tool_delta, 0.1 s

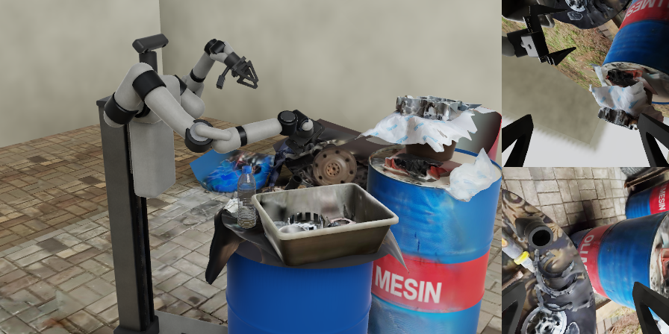R 196 605 1884, 13 76 64, 70 -52 48, 89. L 15 408 2023, 71 64 -29, -2 43 90, 89. Camera 823, 0 34 94, 100 0 0

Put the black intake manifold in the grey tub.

R521495539517490490500
